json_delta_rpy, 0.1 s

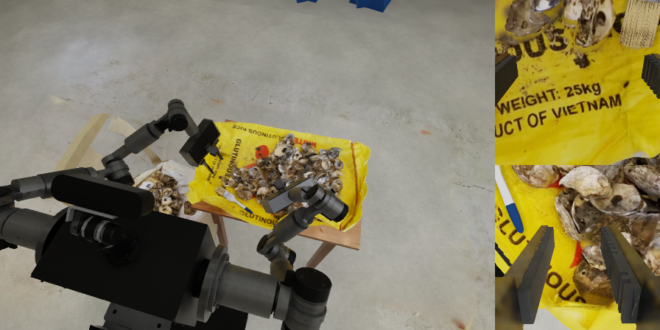R 359 -253 153, 33 33 -88, 71 -70 0, 25. L 452 -2 116, -2 -34 -94, -97 24 -6, 65. Camera -84 -272 1069, 51 13 -85, 25 -97 0

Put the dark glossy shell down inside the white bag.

{"right": {"grip": 0.28}, "left": {"position": {"x": 1.5, "y": -19.3, "z": 1.8}, "rotation": {"roll": 0.0, "pitch": -0.3, "yaw": -1.7}}}
